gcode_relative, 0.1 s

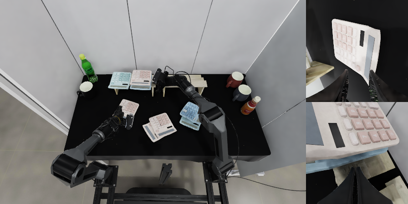R 505 16 131, 45 59 -67, 88 -42 22, 0. L 299 224 89, 60 -5 -80, -76 26 -59, 27. Camera -128 41 985, 50 -1 -87, -3 -100 -1

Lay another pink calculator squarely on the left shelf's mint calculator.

T2 G91 G1 X-2.6 Y2.2 Z-2.7 A0.2 B0.0 C-0.2 S26.8
